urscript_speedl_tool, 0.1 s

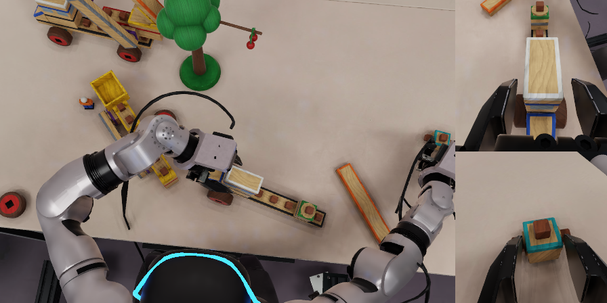R 434 883 261, 37 41 83, 91 2 -42, 34. L 10 782 173, 69 68 -25, -35 1 -94, 48. Camera 917, 0 96 27, 100 0 0

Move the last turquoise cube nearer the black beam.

speedl(in_tool([0.121, 0.030, -0.041, 0.25, -0.32, -0.26]), a=5) # right
rq_move(255) # right
speedl(in_tool([-0.064, -0.005, -0.034, 0.16, 0.48, -0.43]), a=5) # left
rq_move(39) # left
